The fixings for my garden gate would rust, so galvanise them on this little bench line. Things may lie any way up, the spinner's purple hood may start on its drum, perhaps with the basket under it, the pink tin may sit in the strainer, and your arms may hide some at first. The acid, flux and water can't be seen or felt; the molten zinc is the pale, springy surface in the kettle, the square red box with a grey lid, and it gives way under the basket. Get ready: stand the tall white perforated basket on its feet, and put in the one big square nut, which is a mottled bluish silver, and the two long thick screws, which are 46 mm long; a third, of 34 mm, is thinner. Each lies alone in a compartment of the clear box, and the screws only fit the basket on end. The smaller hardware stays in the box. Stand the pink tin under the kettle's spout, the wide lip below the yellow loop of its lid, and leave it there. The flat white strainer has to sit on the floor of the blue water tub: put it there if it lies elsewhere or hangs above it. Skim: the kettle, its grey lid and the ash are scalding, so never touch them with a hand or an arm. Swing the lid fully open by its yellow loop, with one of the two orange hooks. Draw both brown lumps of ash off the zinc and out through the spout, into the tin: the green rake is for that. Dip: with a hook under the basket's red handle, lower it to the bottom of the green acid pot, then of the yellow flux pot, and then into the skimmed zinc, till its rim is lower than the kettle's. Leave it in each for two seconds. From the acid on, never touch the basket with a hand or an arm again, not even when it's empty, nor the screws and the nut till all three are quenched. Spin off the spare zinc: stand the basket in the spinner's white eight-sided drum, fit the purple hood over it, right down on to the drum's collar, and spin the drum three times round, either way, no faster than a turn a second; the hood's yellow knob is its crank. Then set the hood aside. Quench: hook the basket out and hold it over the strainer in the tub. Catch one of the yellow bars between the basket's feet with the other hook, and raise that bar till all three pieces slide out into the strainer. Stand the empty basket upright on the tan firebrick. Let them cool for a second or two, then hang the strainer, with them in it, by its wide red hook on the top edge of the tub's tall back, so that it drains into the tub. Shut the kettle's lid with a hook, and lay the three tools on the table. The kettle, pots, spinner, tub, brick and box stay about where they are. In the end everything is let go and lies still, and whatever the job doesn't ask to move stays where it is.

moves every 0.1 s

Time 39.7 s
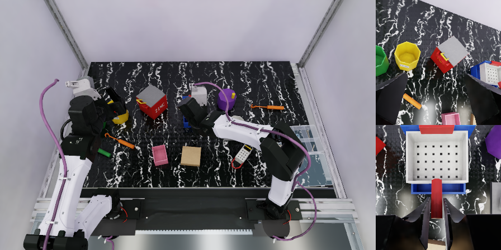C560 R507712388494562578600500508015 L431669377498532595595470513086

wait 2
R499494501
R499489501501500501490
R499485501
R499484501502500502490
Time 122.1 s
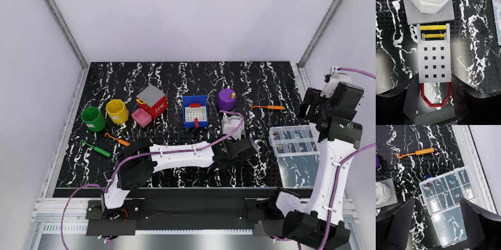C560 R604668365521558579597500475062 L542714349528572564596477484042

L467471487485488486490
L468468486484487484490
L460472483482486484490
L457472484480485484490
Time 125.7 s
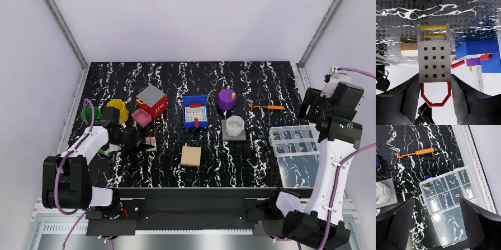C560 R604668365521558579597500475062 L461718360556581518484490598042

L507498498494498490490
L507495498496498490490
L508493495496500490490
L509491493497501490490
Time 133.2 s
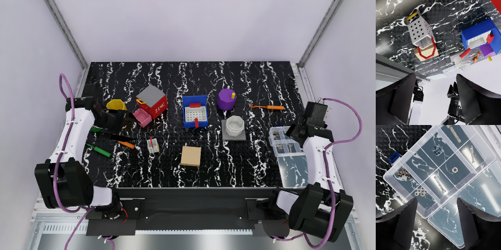C560 R609710361537578550581500441054 L448699363538590522524467591061

R503495502 L479478503517518523500
R502496502 L479476504517518524500
R502496502 L479476505518518524500
R501496502 L479475505518517524500
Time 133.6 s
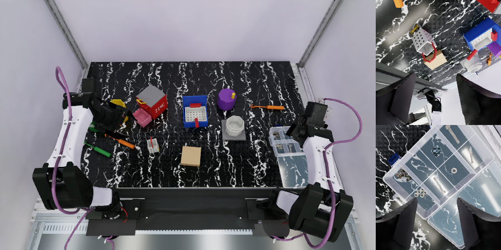C560 R609710361538578550580499440054 L444695364527592529544461581061

R501496502 L478475506519517524500
R501497502 L478474507519517524500
R500498501 L478472509520518524500
L478470512521518524500
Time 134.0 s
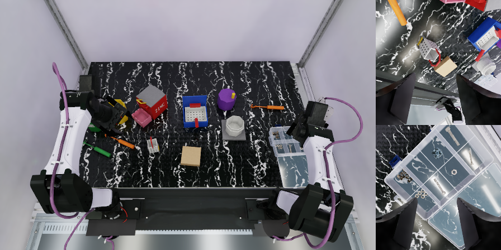C560 R610709361539577551580500440054 L440691365520591536560460570061

L478470513522517524500
L478469514522517524500
L478467515523517524500
L478465516524517524500
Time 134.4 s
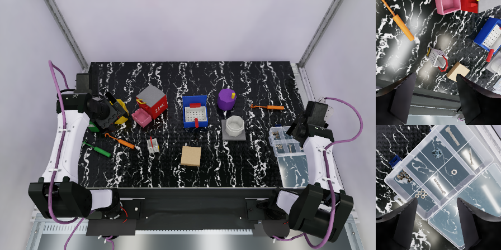C560 R610709361539577551580500440054 L436687366511588546578463551061

L477462518525517525500
L477458519526517525500
L477460519525516525500
L476462518525516525500
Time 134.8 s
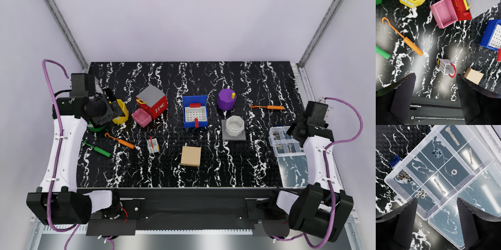C560 R610709361539577551580500440054 L432681369506581558590470532061

L475464518524515526500
L474466516523514525500
L477473514518509521500
L479477512516508519500
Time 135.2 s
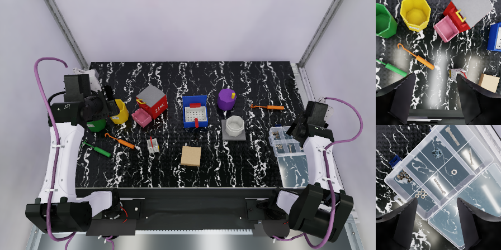C560 R610709361539577551580500440054 L429675371504572569597482514061

L483479511515507517500
L484478511515507515500
L486477509515506513500
L486476509515505512500
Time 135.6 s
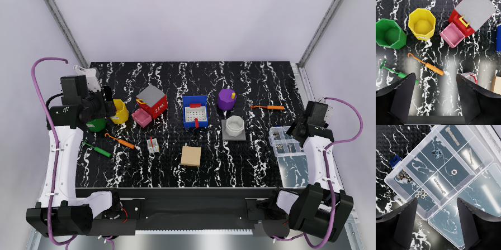C560 R610709361539577551580500440054 L426673372502567574599491506061

L487478507514505511500
L489479506514505510500
L490480505512503508500
L493482505510502507500
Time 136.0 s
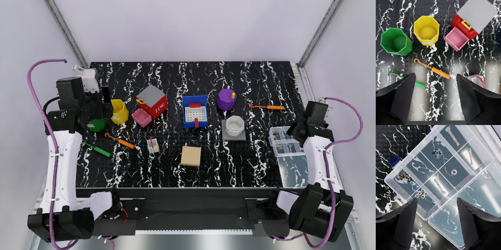C560 R610709361539577551580500440054 L424672373502563577600496501061

L494483506508500505500
L494484506507500504500
L494485506507499504500
L495485506507499504500
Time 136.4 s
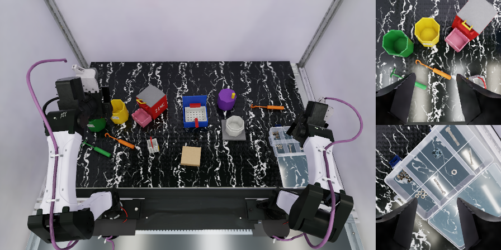C560 R610709361539577551580500440054 L424672373502563578600497500061

L495485505507499504500
L496487504506499503500
L496490502504499502500
L497493501502499501500
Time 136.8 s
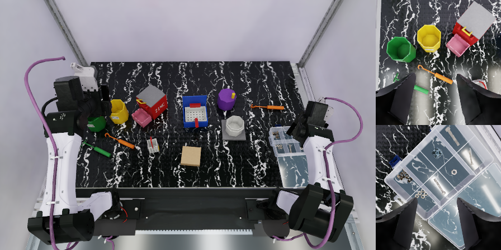C560 R610709361539577551580500440054 L423669374501558581600500499061

L498497500
L498498500
L499498500
L499498500
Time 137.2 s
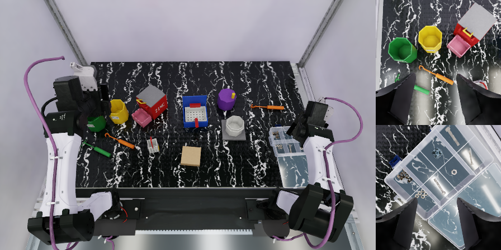C560 R610709361539577551580500440054 L423668374500558582600500500061

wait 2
L501503499
L501503499
L501503499
L501503499
L501503499
L501503499
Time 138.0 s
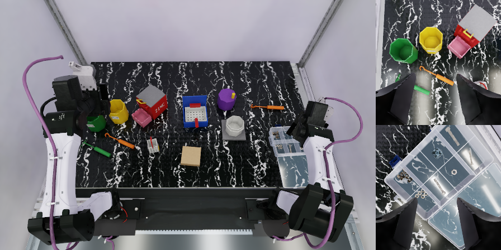C560 R610709361539577551580500440054 L422667374500557582600500500061

L501502499
L501502500
hold
hold
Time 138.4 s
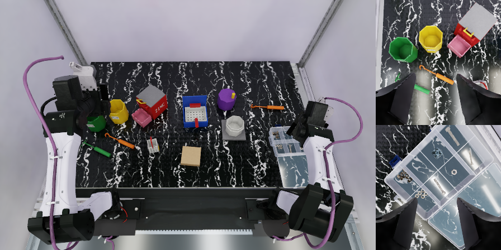C560 R610709361539577551580500440054 L422668374500558581600500500061

hold
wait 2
R503499505501508502495
R507499509501516504495
R509502513501522506493
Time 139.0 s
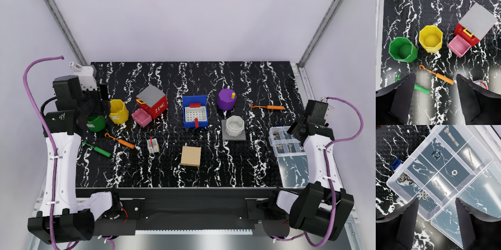C560 R610708363540577549575502434049 L422668374500558581600500500061

R510507514499525507500
R510513511497525508493
R509515509496525508495
R511514507496525507492
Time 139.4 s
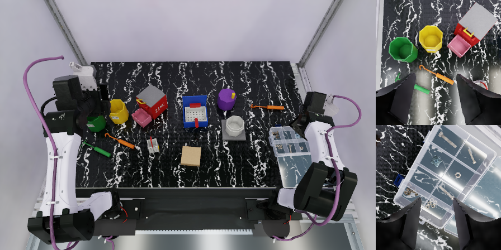C560 R613710368544581538559506420041 L422668374500558581600500500061

R511514506496526507494
R513514504495526507491
R514515503494527507494
R514516501493527506492
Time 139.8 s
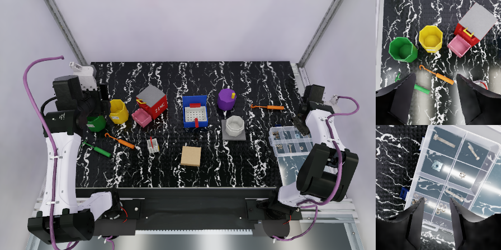C560 R615713372545585527541507409032 L422668374500558581600500500061

R514516499492527506500
R514516499492527506500
R514515499493526506500
R515515503494525505500
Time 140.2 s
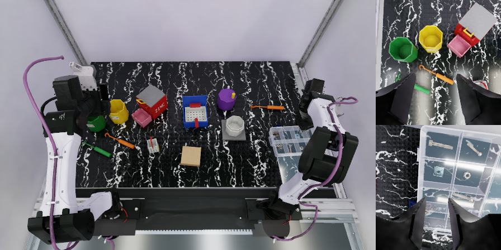C560 R617716376544589514519506402028 L422668374500558581600500500061

R516515504495523504500
R513512501495517503500
R513514497495511501500
R513516493494506500500
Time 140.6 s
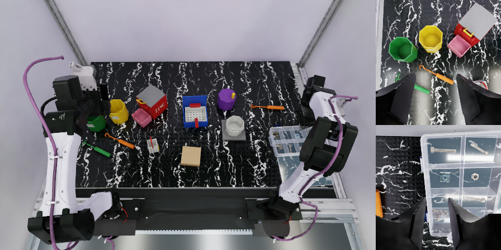C560 R620719380542590508506506400028 L422668374500558581600500500061

R512515493494504500500
R512517493494503500500
R511515493495502499500
R511514493496501499500
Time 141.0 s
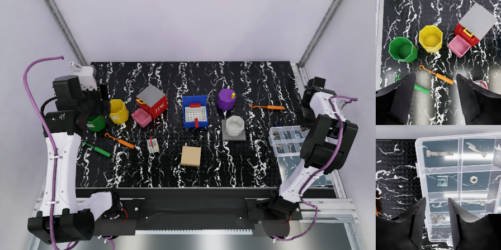C560 R621721379542591505504503400028 L422668374500558581600500500061

R510515493496501499500
R510518491495501500500
R508519489494501500500
R505518488493500501500
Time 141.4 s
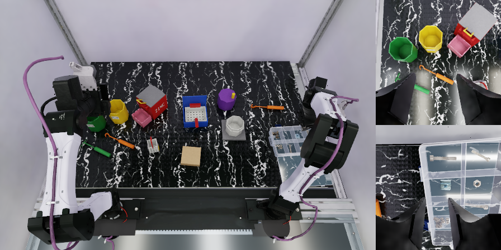C560 R623722380542590506503505400028 L422668374500558581600500500061

R502516488493500501500
R501514488493500501500
R502514487494500501500
R502514488494500501500
R502514487494500501500
R502514488494500501500
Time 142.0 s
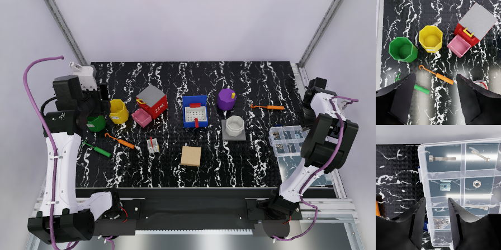C560 R623723380542591505503505400028 L422668374500558581600500500061

R502513488494500501500
R502509492495500500500
R501504495
R501500498
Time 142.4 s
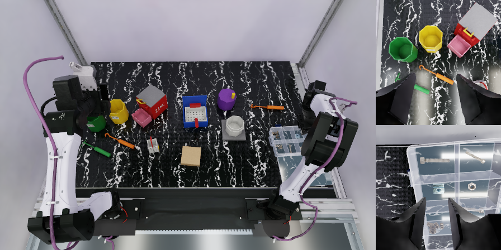C560 R623726377541591501502500400028 L422668374500558581600500500061

R501499498
hold
hold
hold
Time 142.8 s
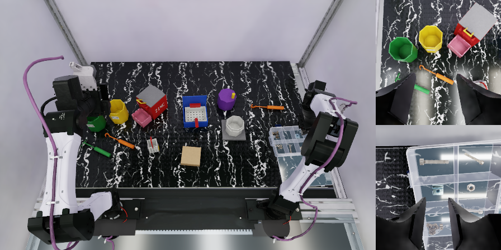C560 R624726377542591501503500400028 L422668374500558581600500500061

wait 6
R501506500501500500500
R503513501502501500500
R503512502
R504512505503501499500
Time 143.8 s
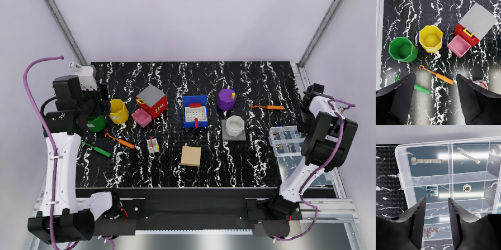C560 R623729375541591499502498400028 L422668374500558581600500500061

R505511508504501499500
R504514507503501499500
R504512506
R504511507
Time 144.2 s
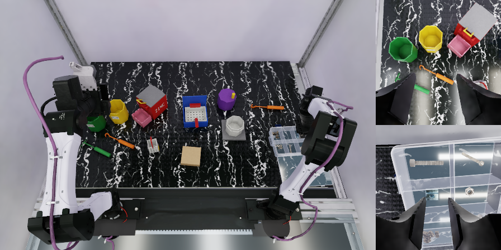C560 R623732375541591499502498400028 L422668374500558581600500500061

R504510507
R504510507
R504509507502501500500
R504506507
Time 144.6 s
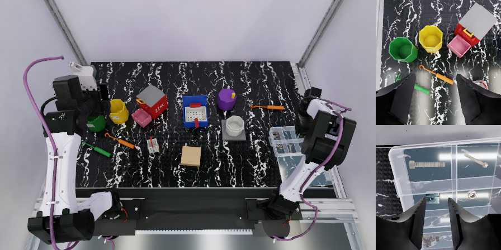C560 R623734375542591499502498400028 L422668374500558581600500500061

R503502507
R503501506
R503501506
R503501506
R503501506
R503501506
R503501506
R503501506
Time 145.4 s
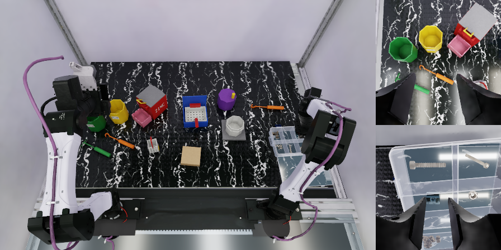C560 R623734376542591500502498400028 L422668374500558581600500500061

R502501505
R502501504
hold
R500497501
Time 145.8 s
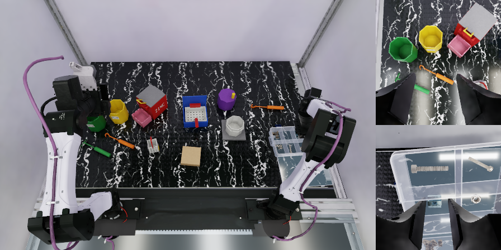C560 R624736376542591499502498400028 L422668374500558581600500500061

R499495502
R499495502
R499495502
R499495502
R499495502
R499496502
R499496502
R499496502
R499496502
R499496502
R499497501
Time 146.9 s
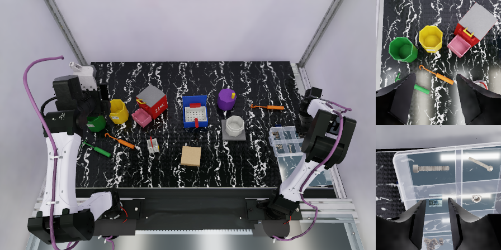C560 R624735377542591500501500400028 L422668374500558581600500500061

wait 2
R500501499
hold
R500504499
R499508499
R499509499
R500512498
R500514498
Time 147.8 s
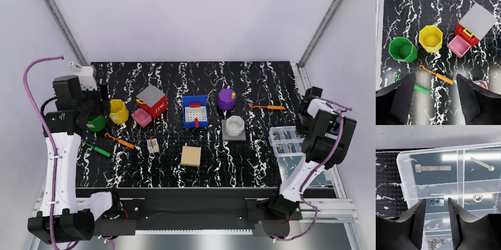C560 R624734377542591501501501400028 L422668374500558581600500500061

R499513497
R498512495
R498513494497499501473
R498513493497499501473
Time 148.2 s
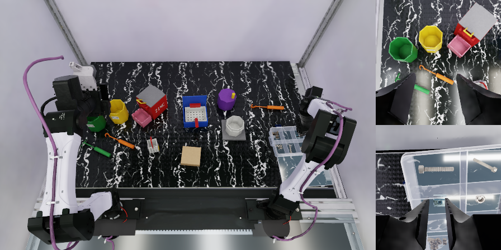C560 R625734378542590502501502400009 L422668374500558581600500500061

R497513493497499501482
R497513494497499501500
R497513493497499501500
R498512493497499501500
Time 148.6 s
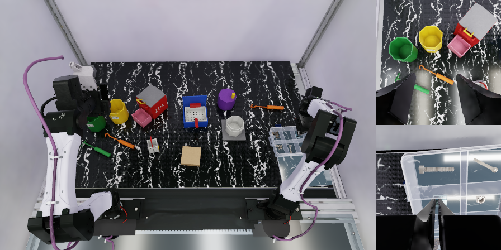C560 R625734378543590503501503400000 L422668374500558581600500500061

R498512493497499501500
R497512494496499501500
R497512494496499501500
R497512494496499501500
R498512493496500501500
R498512493496500501500
R498512493496500501500
R498512493496500501500
R498501492496500501500
R498490491496500501500
R497481489495500502524
R497472489495499502524
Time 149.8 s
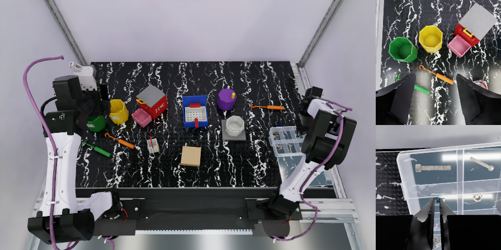C560 R624733377542591500501500400012 L422668374500558581600500500061

R499463496498499500528
R502457504502499498508
R501469503502499499505
R500484499
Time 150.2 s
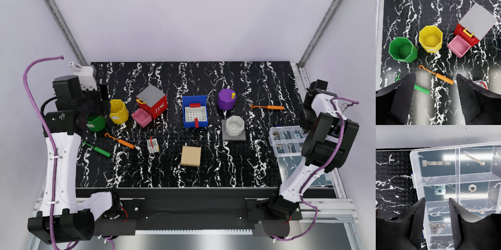C560 R624724378542591502501502400030 L422668374500558581600500500061

R499497494497500500500
R498500494497500501500
R499500495
R500500496
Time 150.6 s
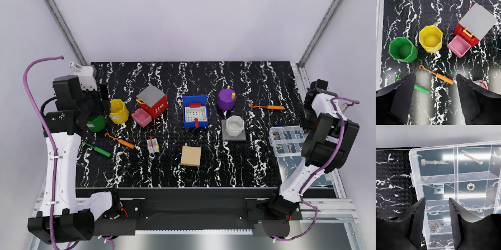C560 R624724377542591502501501400030 L422668374500558581600500500061

R499499496
R499500497
R499499497
R499499497
R500499499
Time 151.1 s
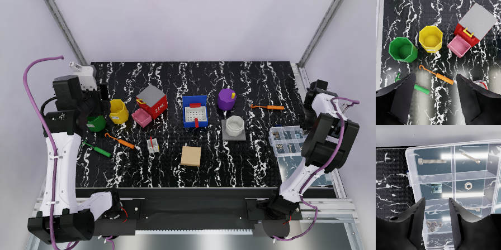C560 R624724376542591501501500400030 L422668374500558581600500500061

hold
R501499501
R501499502
R501499502
R501499502
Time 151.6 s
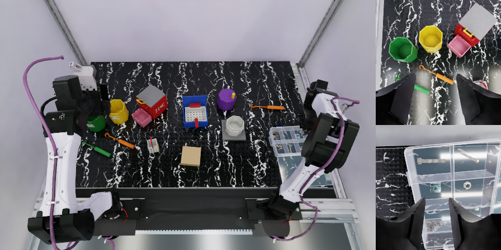C560 R624724376541591500501500400030 L422668374500558581600500500061

hold
hold
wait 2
R499511500500499500496
R497520500
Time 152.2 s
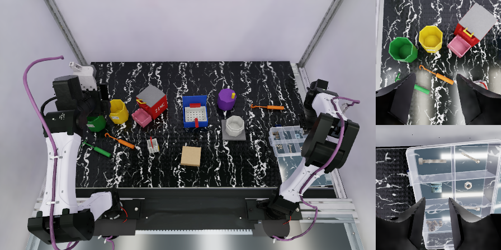C560 R624724377542591501501500400028 L422668374500558581600500500061

R497522500
R497527498
R497528498
R498526499
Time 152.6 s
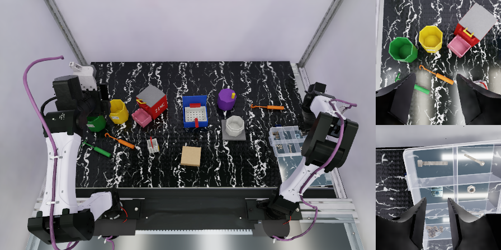C560 R624728377542591501501501400027 L422668374500558581600500500061

R497525498
R498522499498500500500
R497520498
R497519497
